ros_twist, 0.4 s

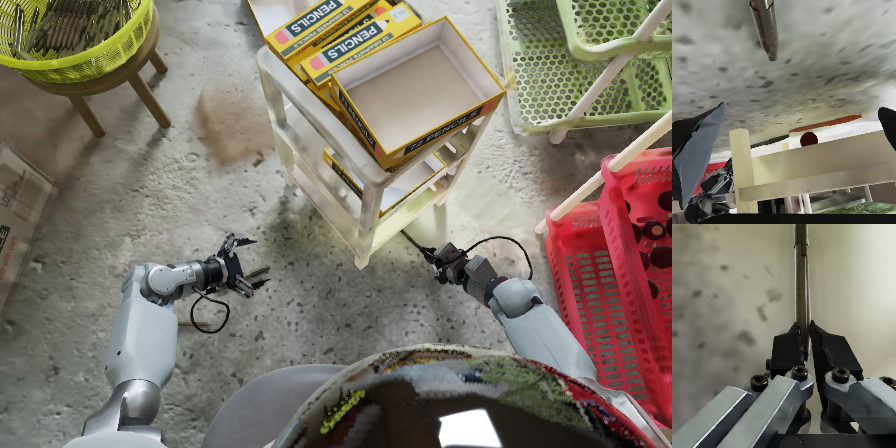R 480 -139 18, 51 54 -67, 78 -62 8, 7. L 406 242 48, 43 -62 -66, 89 43 18, 92. Camera 115 38 1232, 32 3 -95, 11 -99 0

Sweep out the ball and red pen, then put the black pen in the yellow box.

right_twist: {linear: {x: 0.082, y: 0.128, z: -0.005}, angular: {x: 0.04, y: 0.04, z: 0.10}}
right_gripper: {position: 0.000}
left_twist: {linear: {x: 0.000, y: 0.000, z: 0.000}, angular: {x: 0.00, y: 0.00, z: 0.00}}
left_gripper: {position: 0.092}
